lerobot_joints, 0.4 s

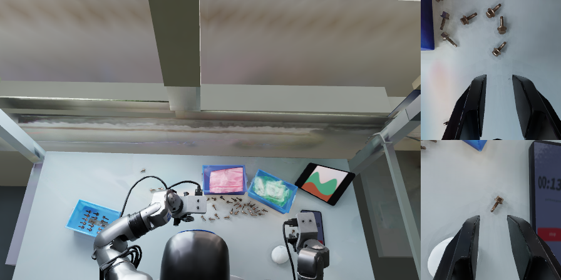R joints 5 -32 -26 -36 4 86 43, 179 -283 42, 45 6 -89, 7 -100 -3, 25. L joints -53 44 -51 -18 -3 60 -59, 241 34 40, -2 -43 -90, -100 1 1, 25. Camera 1 -7 1031, 45 -1 -89, 1 -100 2
{"right_j1.pos": 4.9, "right_j2.pos": -31.5, "right_j3.pos": -26.1, "right_j4.pos": -36.0, "right_j5.pos": 3.8, "right_j6.pos": 86.1, "right_j7.pos": 42.9, "right_grip.pos": 31, "left_j1.pos": -53.1, "left_j2.pos": 43.7, "left_j3.pos": -50.7, "left_j4.pos": -17.8, "left_j5.pos": -3.2, "left_j6.pos": 59.6, "left_j7.pos": -59.1, "left_grip.pos": 30}

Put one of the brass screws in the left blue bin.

{"right_j1.pos": 3.1, "right_j2.pos": -31.8, "right_j3.pos": -24.3, "right_j4.pos": -34.4, "right_j5.pos": 2.8, "right_j6.pos": 87.7, "right_j7.pos": 41.3, "right_grip.pos": 30, "left_j1.pos": -55.6, "left_j2.pos": 40.9, "left_j3.pos": -54.0, "left_j4.pos": -15.0, "left_j5.pos": -1.9, "left_j6.pos": 58.0, "left_j7.pos": -59.7, "left_grip.pos": 30}
